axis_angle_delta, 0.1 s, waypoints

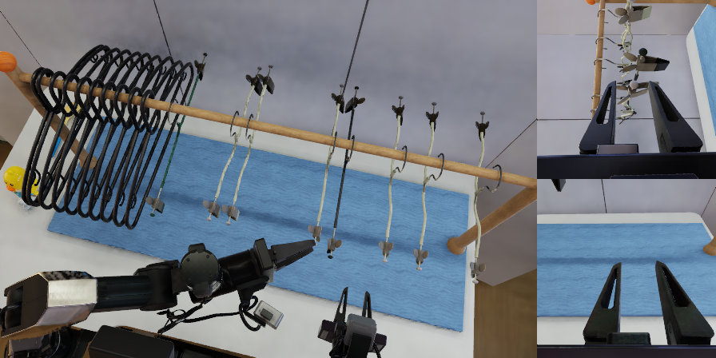R 215 -290 200, 97 0 -24, 0 -100 0, 34. L 255 -182 289, 53 -84 1, 0 -1 -100, 34. Camera 51 -167 982, 41 10 -91, 24 -97 0

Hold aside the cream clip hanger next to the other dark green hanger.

right position: 0.0 0.0 0.0; rotation: 0.89 -0.18 0.42 0.4; gripper: 3.4
left position: 1.4 -1.2 -0.4; rotation: 0.74 0.43 -0.52 0.6; gripper: 3.5
